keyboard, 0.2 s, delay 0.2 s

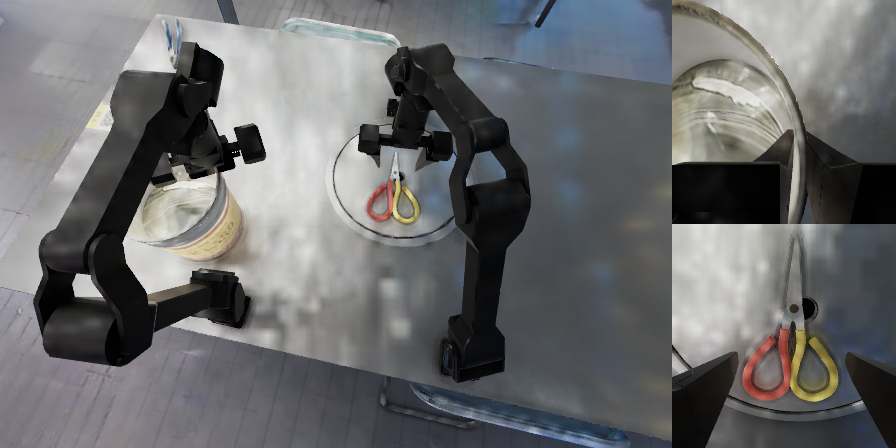R 130 611 402, -3 99 -10, 99 2 -12, 78. L -232 509 329, -18 95 24, 93 8 35, 2. Camera 685, -1 92 39, 100 1 0

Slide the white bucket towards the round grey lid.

L> d10 f3 w4 x2
